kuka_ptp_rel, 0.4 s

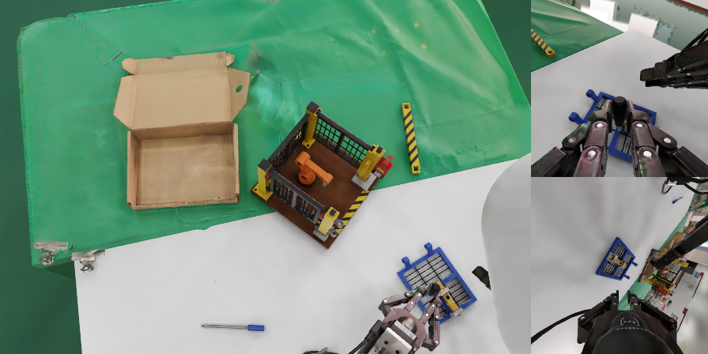R joints -29 38 -97 90 14 30 -23, 194 -260 81, 77 28 -57, 29 64 71, 22. L joints -1 -23 136 -98 30 -3 -121, 175 -138 110, 50 -75 -44, -76 -62 19, 15. Camera 148 184 988, 33 -5 -94, -15 -99 0

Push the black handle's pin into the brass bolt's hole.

R: GRIP(21.4)
L: PTP_REL {A1 2.38, A2 11.93, A3 -9.05, A4 16.12, A5 4.40, A6 -17.76, A7 12.30}
L: GRIP(0.0)
